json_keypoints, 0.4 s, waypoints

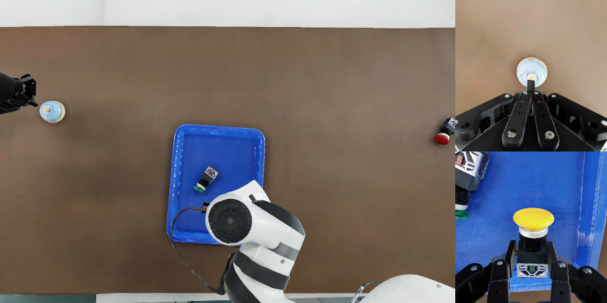R 375 -8 52, -3 1 -100, -17 -99 0, 38. L 668 518 94, -1 0 -100, 68 -73 -1, 1. Camera 446 5 866, 11 -1 -99, -1 -100 1
{"right": {"points": [378.5, -8.9, 171.8, 380.0, 20.6, 51.9, 370.0, -36.9, 51.8]}, "left": {"points": [668.8, 517.8, 214.4, 675.1, 510.6, 94.3, 661.1, 525.6, 94.5]}}

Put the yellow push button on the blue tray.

{"right": {"points": [379.0, -7.9, 151.9, 380.8, 1.7, 31.8, 377.2, -18.1, 31.9]}, "left": {"points": [669.3, 517.2, 214.5, 675.6, 510.1, 94.5, 661.9, 524.6, 94.6]}}
